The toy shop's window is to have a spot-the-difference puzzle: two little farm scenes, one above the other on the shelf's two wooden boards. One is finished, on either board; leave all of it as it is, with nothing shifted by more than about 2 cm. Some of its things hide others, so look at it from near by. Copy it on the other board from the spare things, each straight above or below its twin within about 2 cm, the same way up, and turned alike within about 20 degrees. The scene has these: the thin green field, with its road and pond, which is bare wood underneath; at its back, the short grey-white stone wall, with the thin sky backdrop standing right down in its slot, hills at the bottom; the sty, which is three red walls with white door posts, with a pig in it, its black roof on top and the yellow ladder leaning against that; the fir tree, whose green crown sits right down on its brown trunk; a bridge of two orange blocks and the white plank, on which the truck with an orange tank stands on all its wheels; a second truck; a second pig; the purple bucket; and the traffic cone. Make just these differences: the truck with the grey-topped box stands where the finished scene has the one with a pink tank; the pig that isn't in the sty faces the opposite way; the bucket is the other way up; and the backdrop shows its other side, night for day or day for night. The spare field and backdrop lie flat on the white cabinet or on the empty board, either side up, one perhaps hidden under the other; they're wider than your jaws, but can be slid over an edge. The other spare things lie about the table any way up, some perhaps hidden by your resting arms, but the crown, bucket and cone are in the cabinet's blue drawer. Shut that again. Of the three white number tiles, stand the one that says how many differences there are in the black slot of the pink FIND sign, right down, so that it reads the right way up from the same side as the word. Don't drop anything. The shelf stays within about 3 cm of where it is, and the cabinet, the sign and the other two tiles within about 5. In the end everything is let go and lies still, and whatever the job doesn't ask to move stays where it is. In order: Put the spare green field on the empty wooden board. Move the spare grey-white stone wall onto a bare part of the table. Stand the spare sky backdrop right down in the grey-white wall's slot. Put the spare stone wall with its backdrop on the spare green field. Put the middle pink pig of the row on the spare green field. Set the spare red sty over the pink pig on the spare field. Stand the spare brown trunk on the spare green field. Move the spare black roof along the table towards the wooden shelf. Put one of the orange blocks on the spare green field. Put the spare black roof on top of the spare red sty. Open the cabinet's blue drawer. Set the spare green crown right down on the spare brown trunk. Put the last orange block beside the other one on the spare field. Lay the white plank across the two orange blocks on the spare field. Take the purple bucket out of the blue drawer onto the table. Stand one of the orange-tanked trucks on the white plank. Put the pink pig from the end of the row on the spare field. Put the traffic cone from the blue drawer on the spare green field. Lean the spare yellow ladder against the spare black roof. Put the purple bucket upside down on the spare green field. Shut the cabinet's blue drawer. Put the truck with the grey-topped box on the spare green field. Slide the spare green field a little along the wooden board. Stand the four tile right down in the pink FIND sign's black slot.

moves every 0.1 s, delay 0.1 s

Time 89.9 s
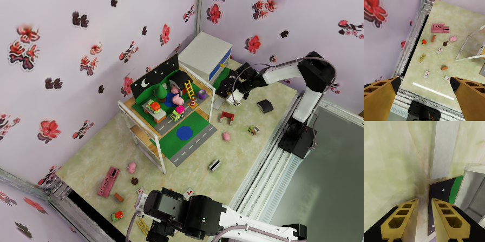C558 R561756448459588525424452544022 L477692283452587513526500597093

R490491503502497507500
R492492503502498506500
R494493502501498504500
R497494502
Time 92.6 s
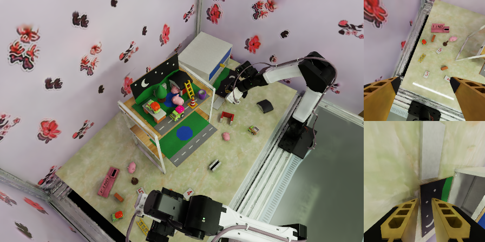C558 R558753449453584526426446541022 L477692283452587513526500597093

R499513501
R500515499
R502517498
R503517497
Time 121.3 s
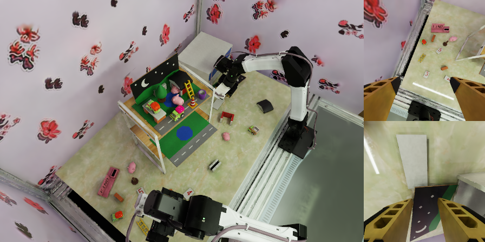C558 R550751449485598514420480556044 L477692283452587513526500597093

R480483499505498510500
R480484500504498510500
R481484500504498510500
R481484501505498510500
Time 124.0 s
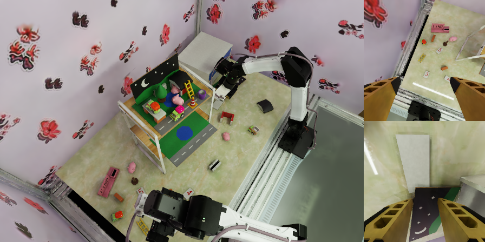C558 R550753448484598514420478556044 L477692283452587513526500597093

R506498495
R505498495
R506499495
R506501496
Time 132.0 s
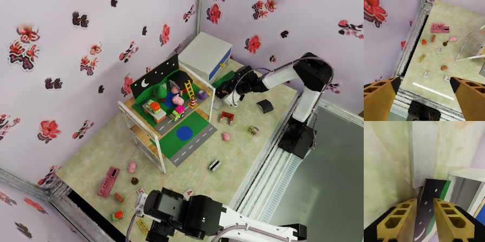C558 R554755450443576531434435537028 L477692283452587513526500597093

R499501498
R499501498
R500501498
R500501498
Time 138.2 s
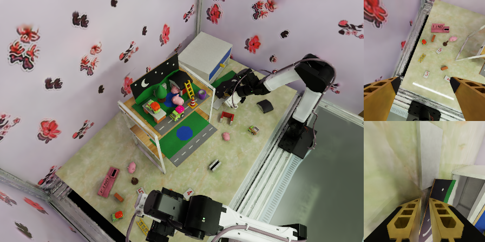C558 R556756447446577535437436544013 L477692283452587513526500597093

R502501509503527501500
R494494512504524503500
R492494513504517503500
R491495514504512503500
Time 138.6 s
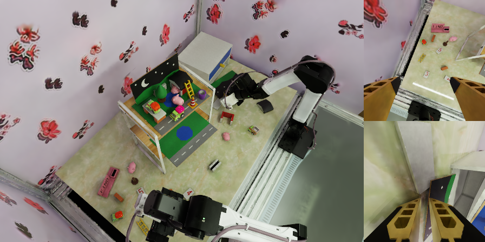C558 R555755447452575545448434554013 L477692283452587513526500597093

R494498514503508502500
R496501511503506500500
R498502509502505499500
R500503507502504499500
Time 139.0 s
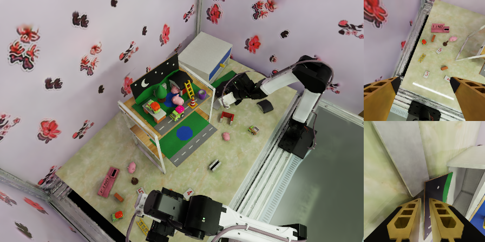C558 R554755448454574548451433556013 L477692283452587513526500597093

R499503506502504499500
R499503506502504499500
R499503506502503499500
R499502506502503499500
R499502507502503499500
R499502507502503499500
R499501506502503500500
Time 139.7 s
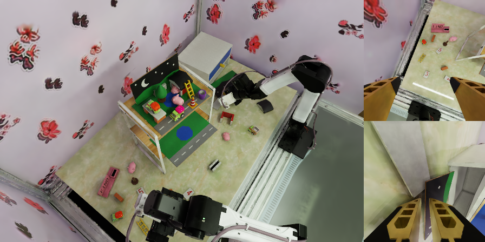C558 R554756448455574549452433557013 L477692283452587513526500597093

R499500504
R500500502
hold
hold
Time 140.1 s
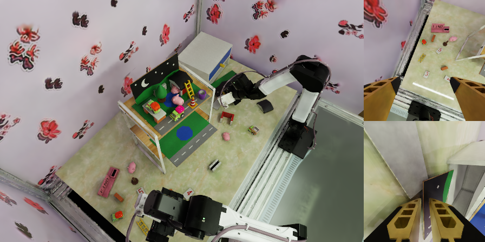C558 R554756450456574551453432557013 L477692283452587513526500597093

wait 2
R499500500
hold
R498500501
R498501501
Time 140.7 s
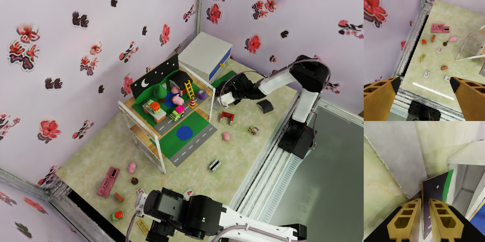C558 R553756450456574551453432557013 L477692283452587513526500597093

R498501501
R499501501
hold
hold
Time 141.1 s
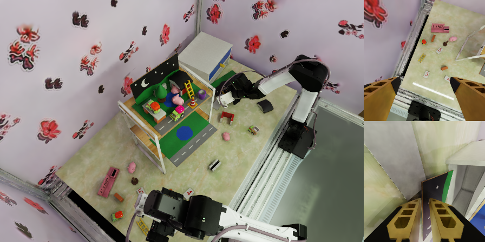C558 R553756450456573552453432557013 L477692283452587513526500597093

hold
hold
hold
R501501500500500500495
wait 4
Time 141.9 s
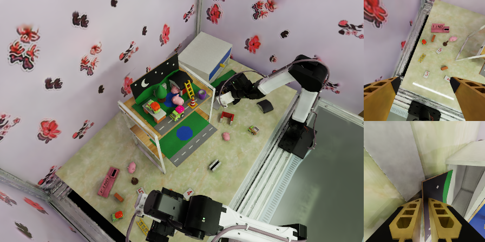C558 R553756451456573552453432556010 L477692283452587513526500597093

hold
hold
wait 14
R504501497
R508502495
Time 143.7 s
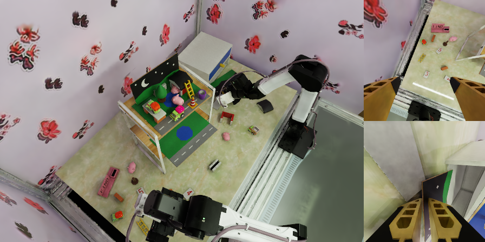C558 R553756451455573552454432556010 L477692283452587513526500597093

R509501494
R511500493
R512500492498500497500
R512500492498500497500
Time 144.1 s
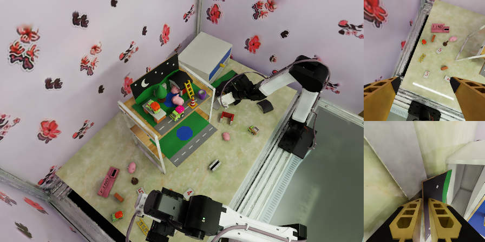C558 R554756450454572553455430556009 L477692283452587513526500597093

R512500491498500497500
R513500491498500497500
R512499491
R512499492
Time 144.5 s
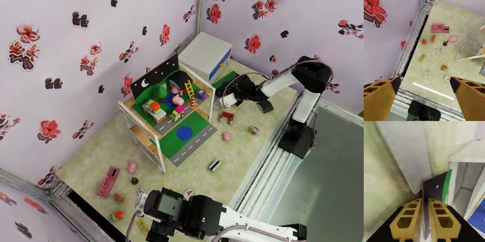C558 R556756448455572553454431556009 L477692283452587513526500597093

R509499493
R507499494
R504498497499500499500
R502498498
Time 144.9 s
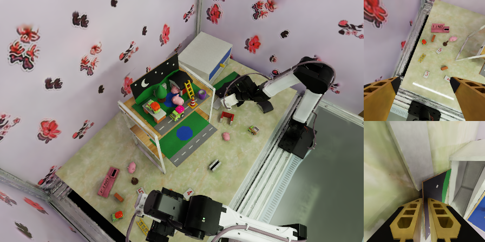C558 R557756448455572552454431556009 L477692283452587513526500597093

R502498498
R502498498
R502498498
R502498498
R502498498
R501498499
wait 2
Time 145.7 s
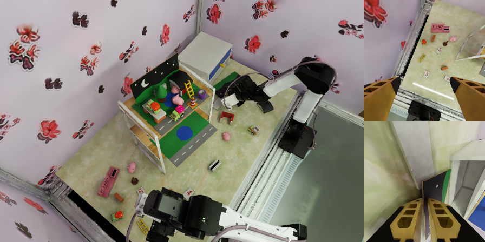C558 R558755447456573552454432556009 L477692283452587513526500597093

hold
R499498501
R499498501
R498499501
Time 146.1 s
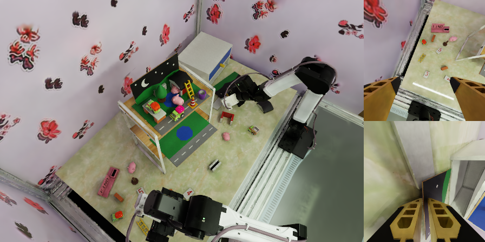C558 R558755447456573552453432557008 L477692283452587513526500597093

R498499501
R498499501
R498499501
R498499501
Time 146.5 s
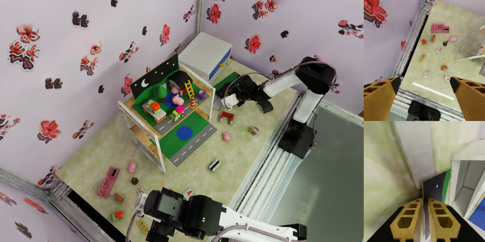C558 R558755447456574552453432557008 L477692283452587513526500597093

R498499501
R498499501
R498499501
R498499501
R498499501
R499499501
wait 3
R499498502501499501500
R498497502502497501500
R498493505504498503500
R497489506507498504500
R494486505509497506500
R494485503510497507500
R496489502510497506492
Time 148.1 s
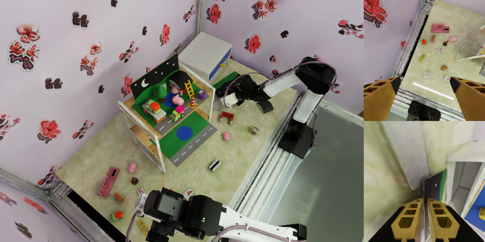C558 R556754448453571553455429554007 L477692283452587513526500597093

R497491503510498506492
R495489503511498507495
R494486504512499508495
R493485505512499509495
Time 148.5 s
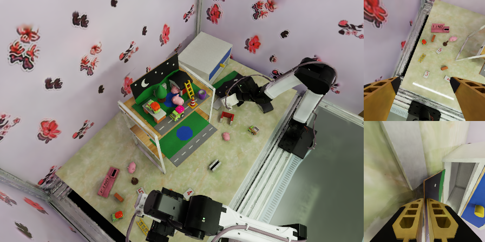C558 R556753448450566556457425550005 L477692283452587513526500597093

R494485506512500508495
R499491504509500505495
R502497502507500502495
R503498501505500502495
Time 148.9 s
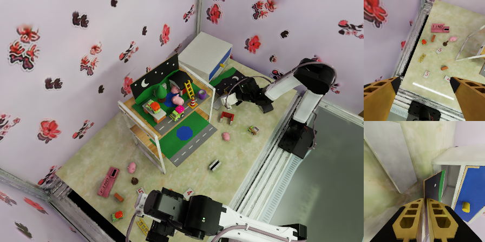C558 R554749449445557560463418544005 L477692283452587513526500597093

R503497501505501501495
R503498501504500501495
R503498501504500500495
R504499501504500500495
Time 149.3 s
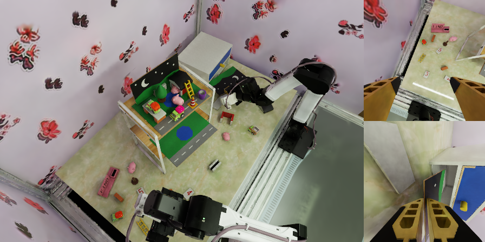C558 R553748449444556561465417543005 L477692283452587513526500597093

R504499501503500500495
R504500501503500500495
R504500500503500500495
R503499501503500500495
R502499501
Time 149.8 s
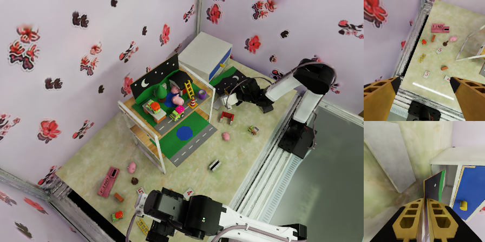C558 R554749449444555561465417542005 L477692283452587513526500597093

R501498502
hold
hold
hold
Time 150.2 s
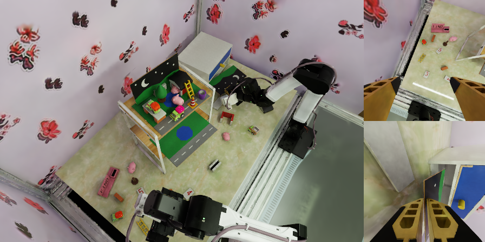C558 R554748449443553563465415540005 L477692283452587513526500597093

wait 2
R501497500500500501495
R501493501501500502495
R503493499
R504492497
R508496494499498501495
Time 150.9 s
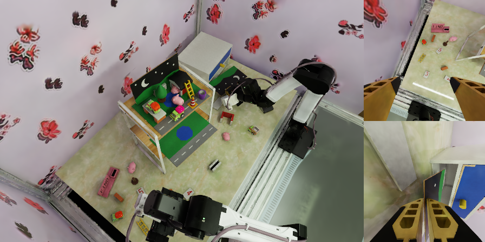C558 R555749449444554562464416541005 L477692283452587513526500597093

R509499491498496499495
R504495495497492499495
R500492499496489498495
R500493501494486496495
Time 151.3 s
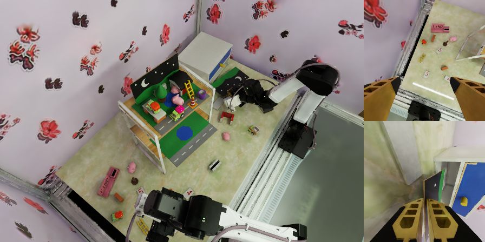C558 R558749448443555561462417541005 L477692283452587513526500597093

R499493500493484495495
R498492501493482496495
R498492500493482496495
R500497499491483494495
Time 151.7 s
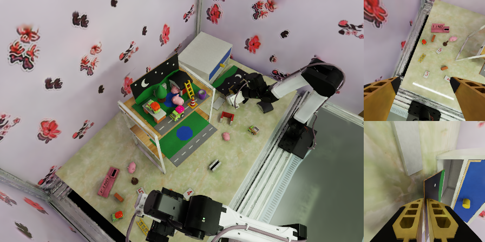C558 R560749450441561553454421540005 L477692283452587513526500597093

R501500498490484493495
R500499498490488493495
R500499497489491493495
R498500494489493492495
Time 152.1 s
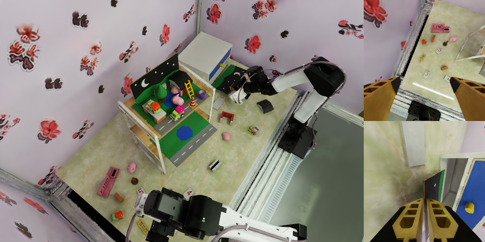C558 R562748453441567544445426539005 L477692283452587513526500597093

R498500494489494491495
R498502493489495490495
R499504493488495490495
R499505493488495490495
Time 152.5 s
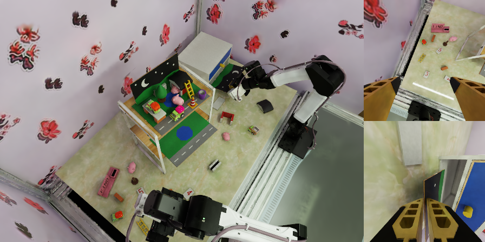C558 R560746454444573539439432541005 L477692283452587513526500597093

R499503494488496490495
R498502494490496493495
R497501495492497495495
R500505492494497497495
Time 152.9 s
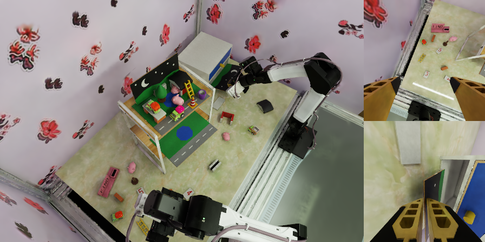C558 R559746456448578534434438543005 L477692283452587513526500597093

R501506491494497498495
R501505492495498498495
R501505492495498498495
R501505492495498498495
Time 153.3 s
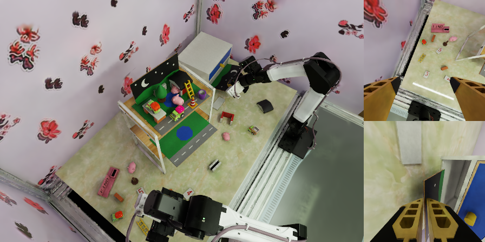C558 R559746456449579534434439543005 L477692283452587513526500597093

R501505492494498498495
R501505492494498498495
R500504493495498499495
R499501495496498500495
R497498497
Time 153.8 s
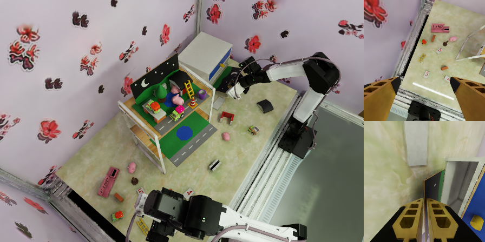C558 R560748454451581531432442544005 L477692283452587513526500597093

R497497499
R498498500
hold
hold
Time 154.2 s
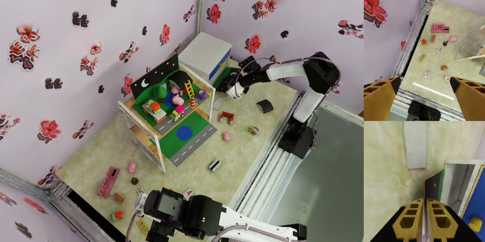C558 R559747453449581529432442544005 L477692283452587513526500597093

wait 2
R500500501
R499500501
R497501502
R496501503
R495501504
R495501504
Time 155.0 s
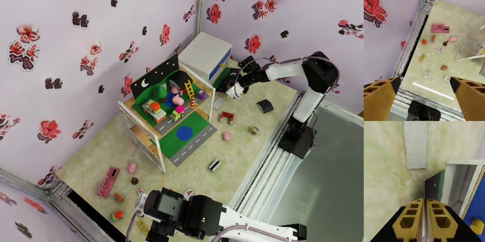C558 R559748454450582528431442545005 L477692283452587513526500597093

R495501504
R495502504
R496502503
R497502503
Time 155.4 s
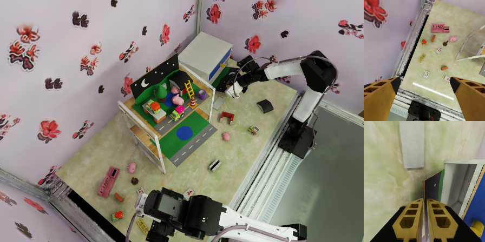C558 R558748455450582528431442544005 L477692283452587513526500597093

R497502503
R497502502
R497501502
R497501503
R498501503
R498501502
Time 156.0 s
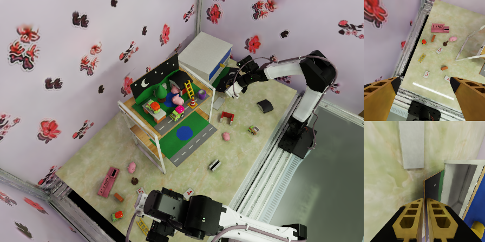C558 R557748455450582528431443544005 L477692283452587513526500597093

R498501503
R498501502
R498501502
R499501502
R500505499500500501495
R502509494499500501495
R501508498501500504514
R500507502502501506500
R498505503503500509500
R496500503504499511493
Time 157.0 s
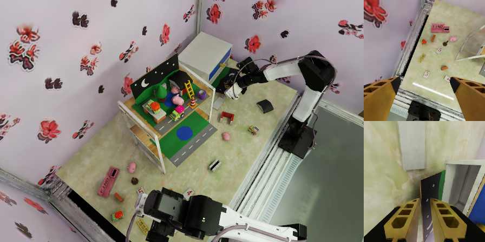C558 R557750455448580529432441544017 L477692283452587513526500597093

R495496503505498513500
R495495504506497514500
R495494503506496514500
R495494502506495515500
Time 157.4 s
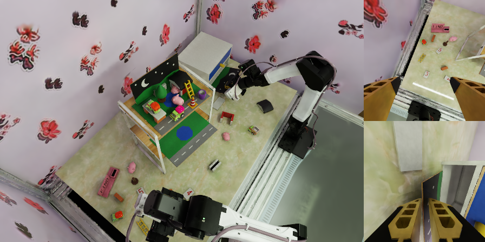C558 R556751456440574531438433541011 L477692283452587513526500597093

R495492501505494515500
R496492499505493515500
R496491498505492515500
R497491497505491515500
